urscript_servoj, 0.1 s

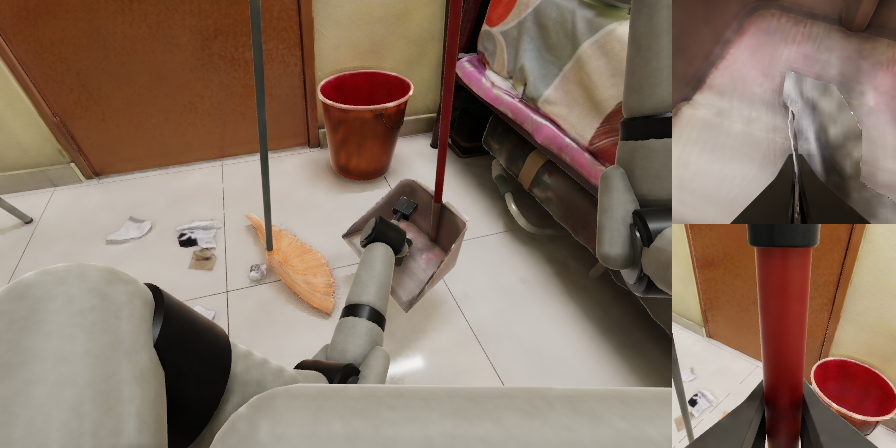R joints -37 16 8 -115 22 59 -39, 660 -101 730, 71 69 -12, 70 -71 8, 18. L joints 9 -25 -17 -84 -54 48 -37, 575 -78 169, 45 -37 -81, -62 -78 1, 2. Torso joints 67. Base. Camera 64 56 798, 69 1 -73, 1 -100 0
servoj([-0.6457, 0.2748, 0.1418, -2.0116, 0.3845, 1.0322, -0.6888]) # right
rq_move(205) # right
servoj([0.1595, -0.4331, -0.2958, -1.4586, -0.9379, 0.8389, -0.6385]) # left
rq_move(250) # left
set_torso([0.067])
set_base([0.000, 0.000, 0.0000])

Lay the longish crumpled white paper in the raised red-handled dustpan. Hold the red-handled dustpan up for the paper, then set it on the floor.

rq_move(255) # right
servoj([0.1489, -0.4625, -0.2750, -1.4067, -0.9372, 0.8166, -0.6045]) # left
rq_move(255) # left
set_base([0.000, 0.000, -0.0004])
